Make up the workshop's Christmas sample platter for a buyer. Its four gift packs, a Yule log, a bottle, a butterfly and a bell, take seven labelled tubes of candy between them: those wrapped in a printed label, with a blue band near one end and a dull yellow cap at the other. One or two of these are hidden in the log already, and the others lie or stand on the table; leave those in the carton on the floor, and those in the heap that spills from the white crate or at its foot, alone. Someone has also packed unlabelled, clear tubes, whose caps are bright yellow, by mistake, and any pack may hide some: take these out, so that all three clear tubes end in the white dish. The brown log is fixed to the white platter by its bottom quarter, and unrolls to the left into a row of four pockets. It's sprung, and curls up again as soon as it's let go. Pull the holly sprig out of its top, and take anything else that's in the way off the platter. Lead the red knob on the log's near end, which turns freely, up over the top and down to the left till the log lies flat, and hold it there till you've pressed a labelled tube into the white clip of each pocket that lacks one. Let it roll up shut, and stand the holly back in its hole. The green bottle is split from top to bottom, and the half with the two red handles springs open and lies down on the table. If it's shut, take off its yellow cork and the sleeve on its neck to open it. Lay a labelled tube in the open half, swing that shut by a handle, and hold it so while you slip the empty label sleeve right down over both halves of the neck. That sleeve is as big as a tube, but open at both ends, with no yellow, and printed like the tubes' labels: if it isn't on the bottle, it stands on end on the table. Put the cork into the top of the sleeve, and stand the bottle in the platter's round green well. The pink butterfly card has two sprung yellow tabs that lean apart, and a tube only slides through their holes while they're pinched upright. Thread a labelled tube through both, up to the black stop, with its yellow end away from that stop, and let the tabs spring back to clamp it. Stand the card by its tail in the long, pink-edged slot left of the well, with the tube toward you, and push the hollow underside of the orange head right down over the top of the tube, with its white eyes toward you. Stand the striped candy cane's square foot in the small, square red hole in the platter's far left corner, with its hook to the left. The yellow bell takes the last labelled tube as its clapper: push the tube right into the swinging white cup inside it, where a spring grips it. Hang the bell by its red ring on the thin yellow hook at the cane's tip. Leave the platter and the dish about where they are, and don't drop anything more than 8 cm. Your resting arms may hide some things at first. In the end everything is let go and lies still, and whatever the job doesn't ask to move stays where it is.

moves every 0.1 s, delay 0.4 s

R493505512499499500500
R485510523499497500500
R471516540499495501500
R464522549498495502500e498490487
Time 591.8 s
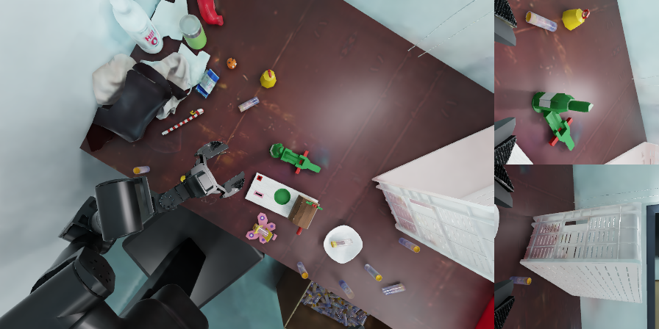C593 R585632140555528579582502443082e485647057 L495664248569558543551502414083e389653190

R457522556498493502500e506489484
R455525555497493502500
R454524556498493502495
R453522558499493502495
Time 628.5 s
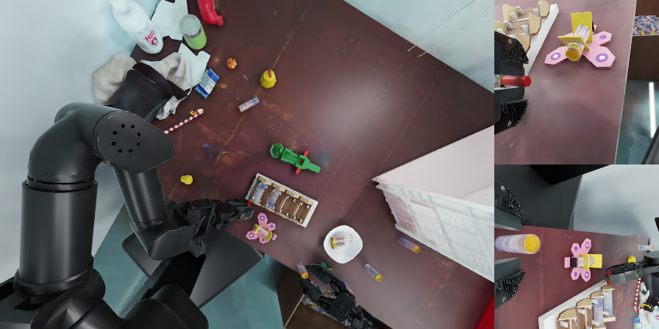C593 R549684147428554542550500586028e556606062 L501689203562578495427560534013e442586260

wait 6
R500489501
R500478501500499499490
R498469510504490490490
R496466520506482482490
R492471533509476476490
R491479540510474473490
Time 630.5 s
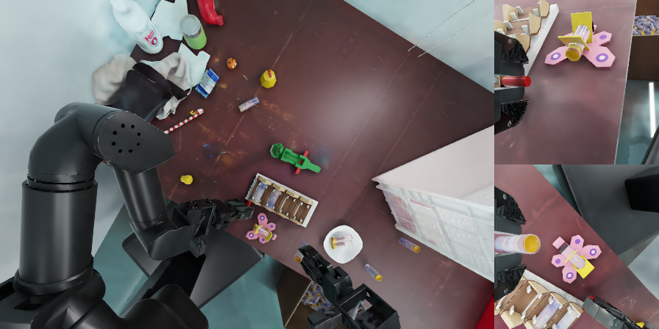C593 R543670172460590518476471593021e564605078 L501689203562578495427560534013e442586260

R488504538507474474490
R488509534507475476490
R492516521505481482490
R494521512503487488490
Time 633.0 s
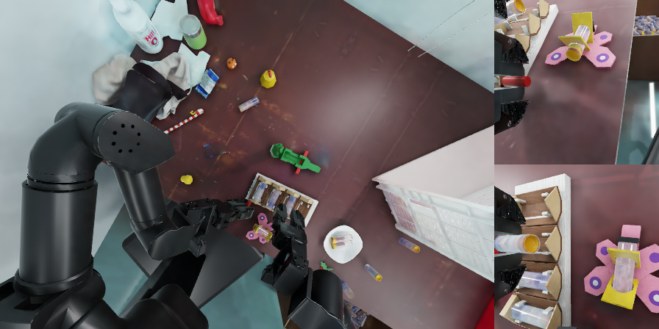C593 R535680204516593534409500542021e563615110 L501689203562578495428560534013e442586260

R499505498505500498490
R499508498
R499509499
R499509499
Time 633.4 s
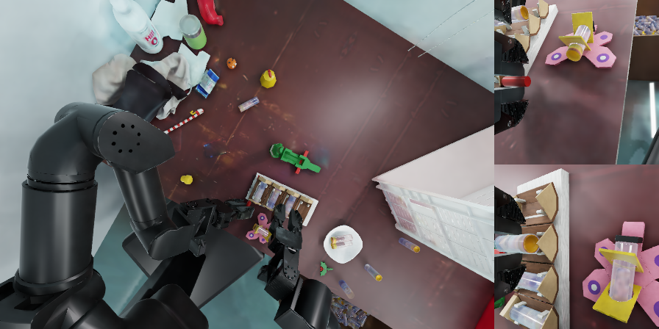C593 R535682204523585547409501542021e561619102 L501689203562578495428560534013e442586260

R499507499
R500508499
R500509499
R500509498
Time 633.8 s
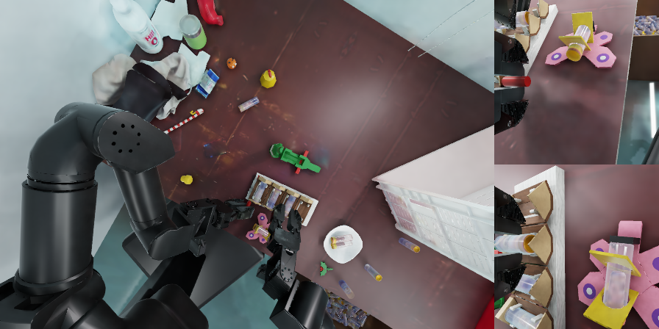C593 R535684204524583550409500542021e561621099 L501689203562578495428560535013e442586260

R500508498
R500506499
R500505499
R500505498
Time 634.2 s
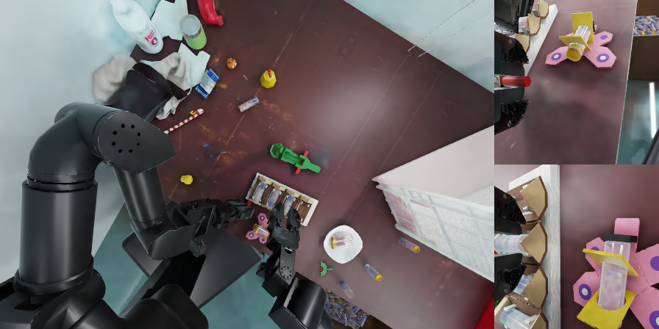C593 R534687204523583550409500542021e560622099 L501689203562578495428560535013e442586260

R500505498
R500504498
R500504498
R500505498
R500505498
R500504498500500500514
R500504498500500500510
R500503498499500500508
R499503499
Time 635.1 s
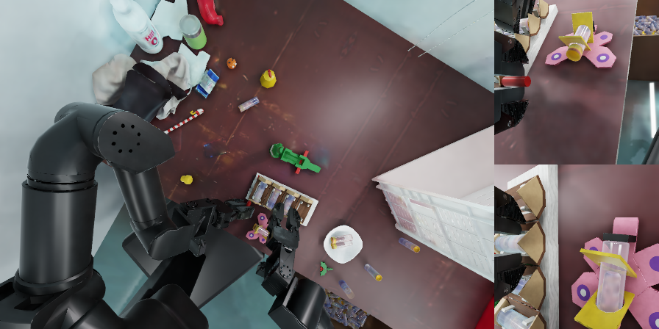C593 R535687204523583550409500542022e560622099 L501689203562578495428560535013e442586260

R499502499
R499502498
R499491498
R499480499
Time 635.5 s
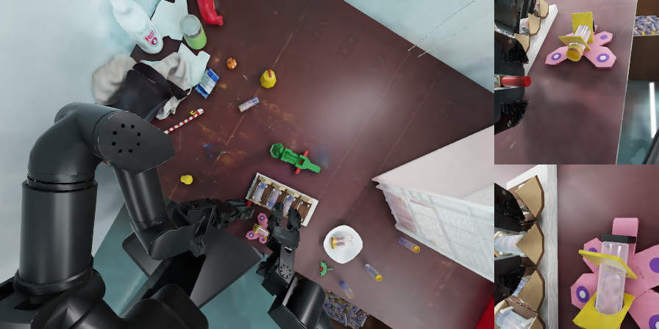C593 R535688204524583551409500542027e560622099 L501689203562578495428560535013e442586260

R501470502
R502467503
R501464504501503503500
R500460506501506507500
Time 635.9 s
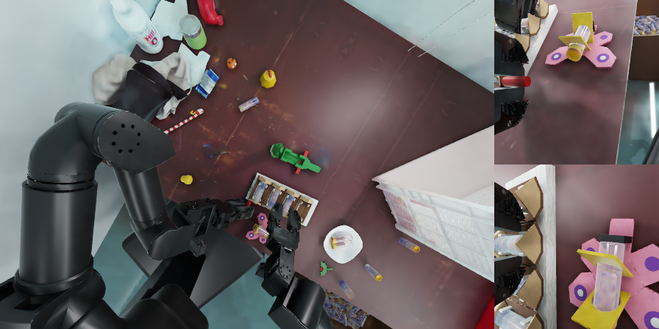C593 R534686203523584549409501542029e560622099 L501689203562578495428560535013e442586260

R509447508501513515500
R517438508501520523500
R533440508502525526500e505486489
R537449505503526528500e503492484
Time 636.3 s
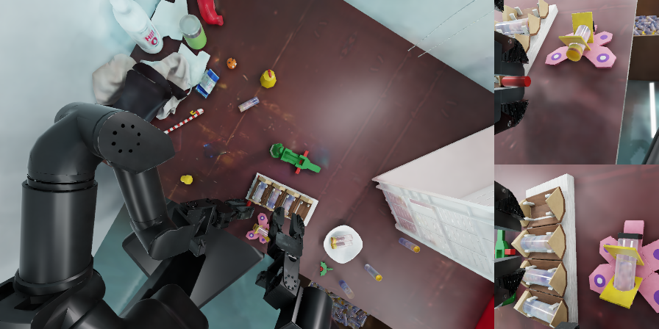C593 R534674203521585547411497545031e563617100 L501689203562578495428560535013e442586260

R541460500504527529500
R543466498505527529500
R547475494506527529500
R550480492506527529500
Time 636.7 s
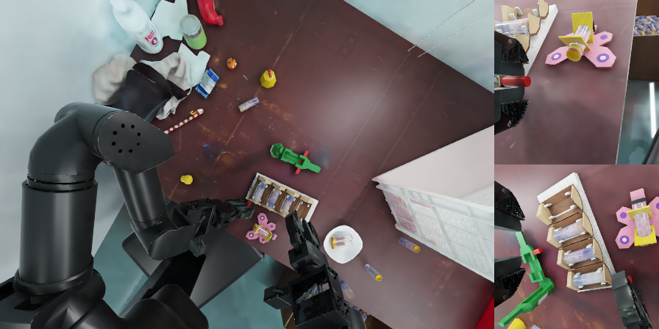C593 R540653205502590543433469567031e565611099 L501689203562578495428560535013e442586260

R555488488506528528500
R557493487508528527500
R560501481508528527500
R563507477508529527500e487510474
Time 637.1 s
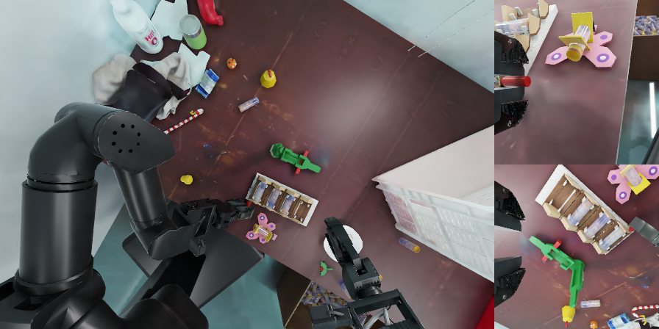C593 R556640204481583552481445581031e565609088 L501689203562578495428560535013e442586260

R566515472508529526506e485513475
R564520469509528526506
R564527465509528524506
R561531464509527522500
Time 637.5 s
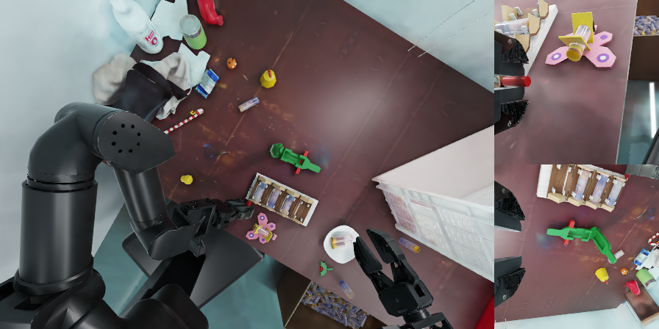C593 R578637198474567569536440571031e562610076 L501689203562578495428560535013e442586260

R556537462508525520500
R554539461508524519500
R550543461508523519500e487526504
R549545461508523518500e487529509
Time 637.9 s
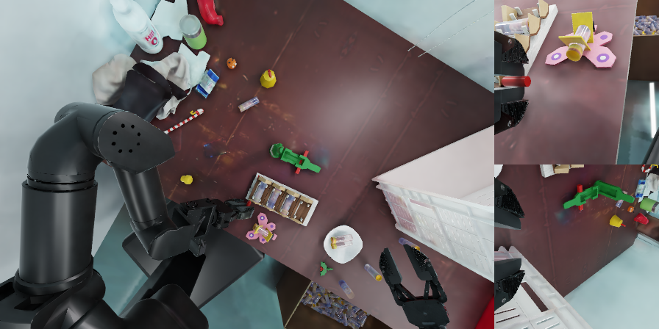C593 R603645187483548586579454541037e556614068 L501689203562578495428560535013e442586260

R544547465509523518500
R541547467509523516500
R530538479507518513500
R521528489505514510500
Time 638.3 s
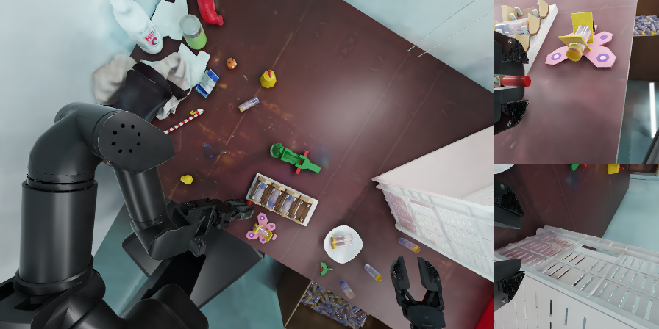C593 R624660172502534594597476507038e552622068 L501689203562578495428560535013e442586260

R512511497503508504500
R505502499
R502498500
hold
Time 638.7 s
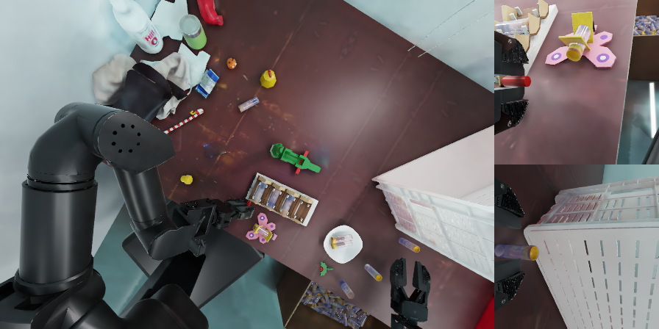C593 R638677162522526594598498478038e548631074 L501689203562578495428560535013e442586260

hold
R503507508
R505516517
R505514524
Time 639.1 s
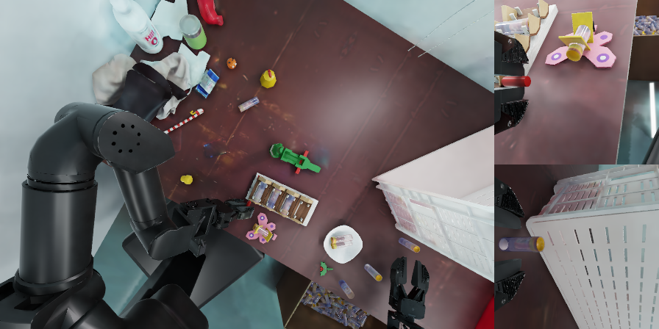C593 R640679162526525593596500473038e548633077 L501689203562578495428560535013e442586260

R508508523
R506501514
R502500505
R501500499499500500473
R501500500499500500473
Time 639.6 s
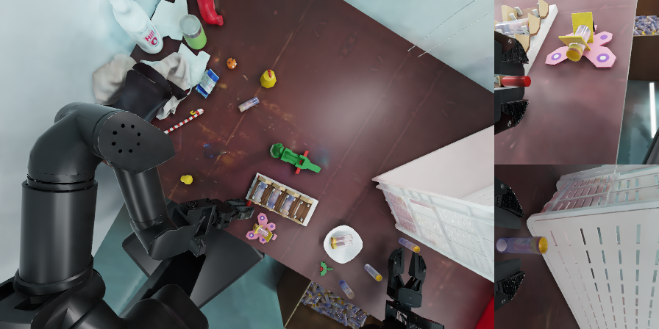C593 R641684167526526593596500473038e549634084 L501689203562578495428560535013e442586260

R500500500500500500479
R499500501500499500490
R499500501500499500490
R500500500500500500490
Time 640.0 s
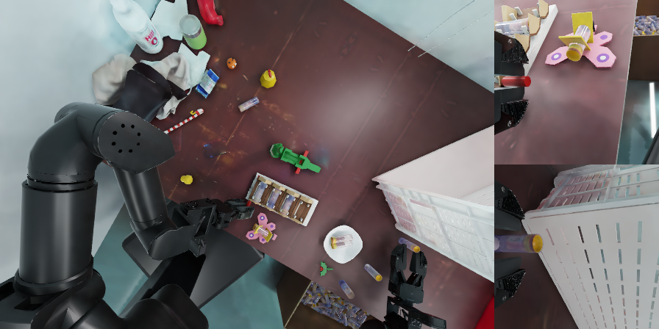C593 R643684171526526593596500473027e551634089 L501689203562578495428560535013e442586260

hold
hold
hold
hold
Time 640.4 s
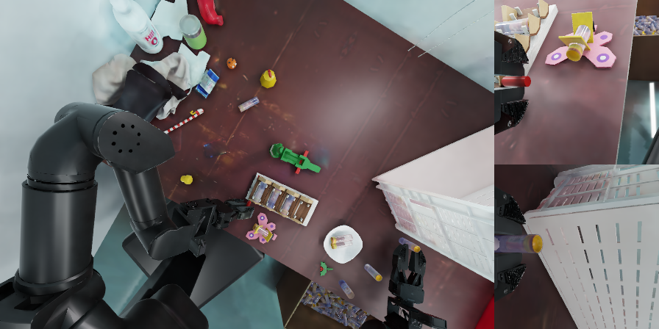C593 R643684171526526593596500474022e551634089 L501689203562578495428560535013e442586260

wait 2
R500489500500499500490
R499478500499498499490
R483463500497489491490
R466456500495479484490
R448460500492471479490
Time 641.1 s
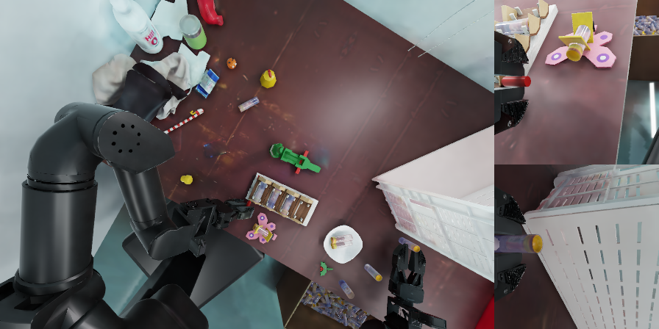C593 R642684171525526593596500474022e551633088 L501689203562578495428560535013e442586260

R437465501491468477490
R431473503491467477490
R431478505491467477490
R433483507491467477490
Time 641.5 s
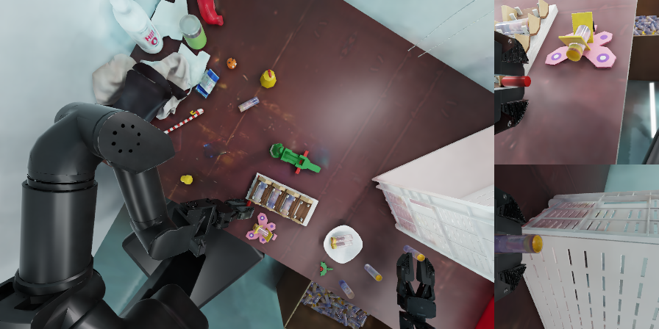C593 R637671169515527595599488488022e551630078 L501689203562578495428560535013e442586260

R436485508492467477490e503492497
R440487512492467476490e505497505
R443486515493468476490
R446488518493468476490
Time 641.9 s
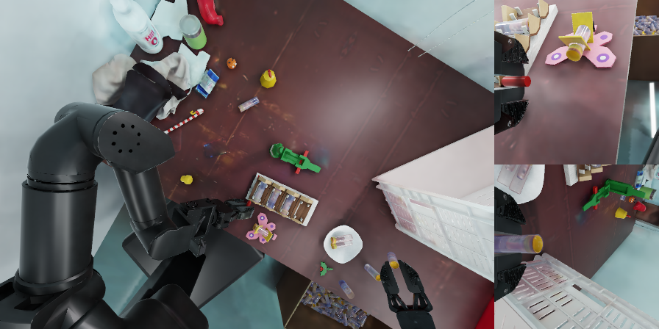C593 R608659169479543588580455541021e552621067 L501689203562578495428560535013e442586260

R447494519492467476490
R450497521492466477490
R453499523492467477490
R457503525492467476490
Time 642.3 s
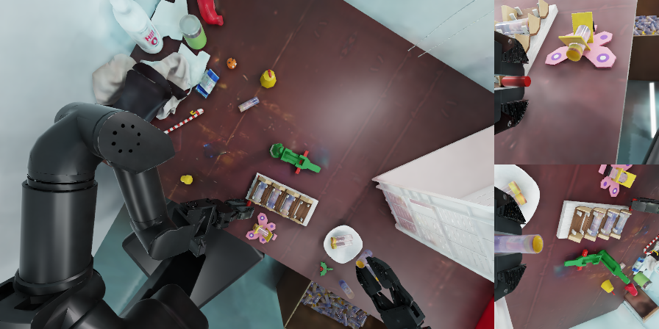C593 R584656173461564566535443575021e555619070 L501689203562578495428560535013e442586260

R460506527492466476490
R465512529492467476490
R469516530492467476490e508486559
R475524528491468478490e504483558
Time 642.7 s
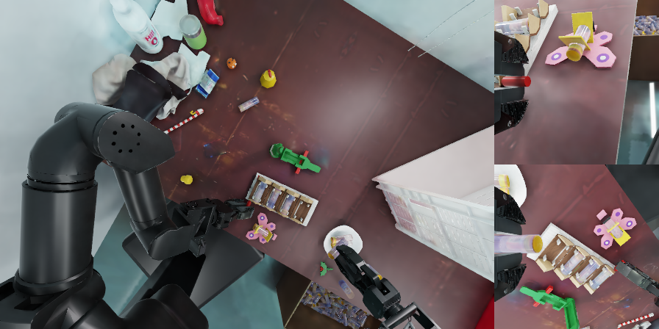C593 R565657180462584538478452585021e559619084 L501689203562578495428560535013e442586260

R482531526491470478490
R490532517493478483490
R495528510495484488490e496492527
R501516503497493494490e501490512
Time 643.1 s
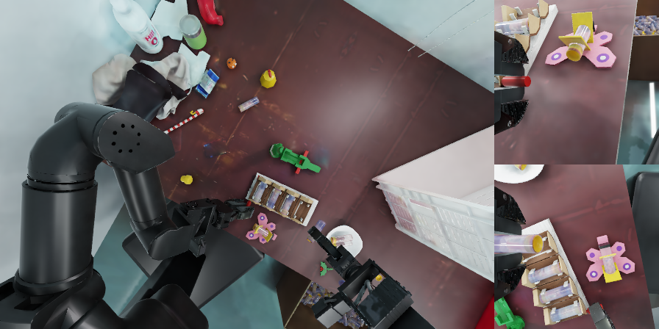C593 R552662190478596516433474570021e562619104 L501689203562578495428560535013e442586260

R500504501499498498490
hold
hold
hold
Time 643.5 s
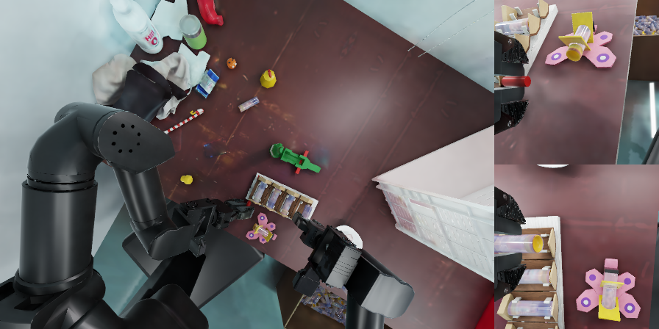C593 R547674197500600503411498545021e559616122 L501689203562578495428560535013e442586260

hold
R501500501500499499490
R501501503500498498490
R500504502
R500506501e506486500
R500509500e507484499
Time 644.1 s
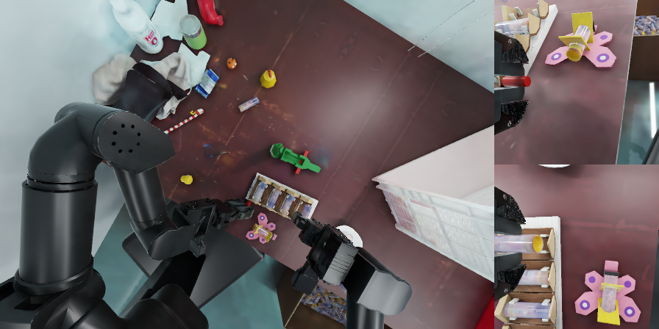C593 R547675197501600502410500543021e560615123 L501689203562578495428560535013e442586260

R504508499
R502507500501500499490
R502505502
R500504501505500498490e505497489
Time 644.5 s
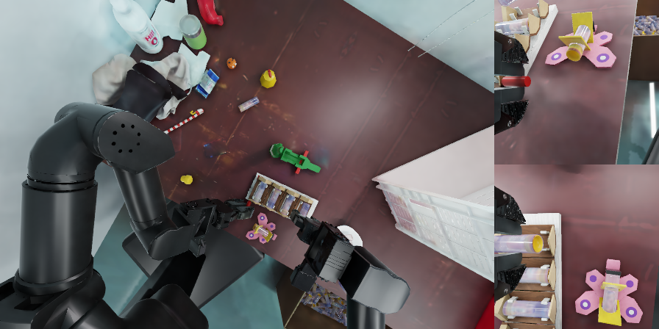C593 R546677199502600503409501542021e560613124 L501689203562578495428560535013e442586260

R499505501509500496490e506500480
R500504500510499495490
R500504500510500495490
R499503500509500496490
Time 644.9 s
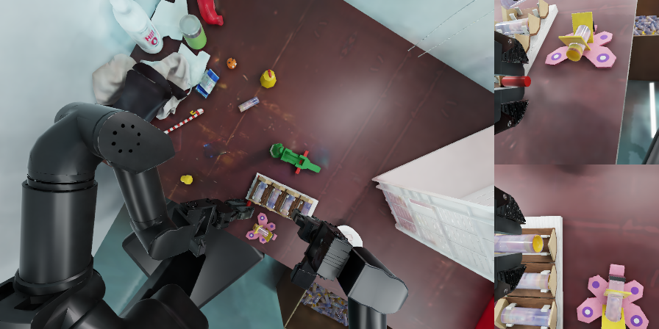C593 R547679199504600505409502542022e561612122 L501689203562578495428560535013e442586260

R499503499509500496490
R499505499505500498490
R499507499
R499508500
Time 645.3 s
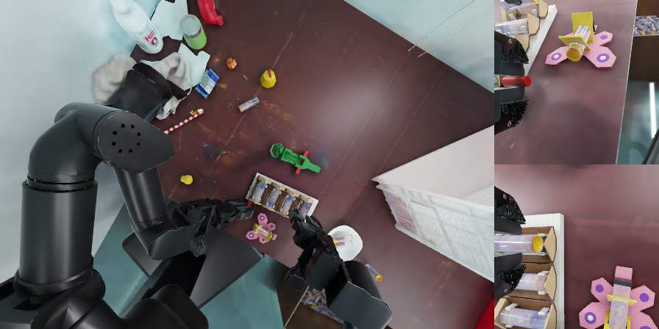C593 R547681199509598516409502541022e563613114 L501689203562578495428560535013e442586260

R499509500
R499507500
R500507499
R501508499
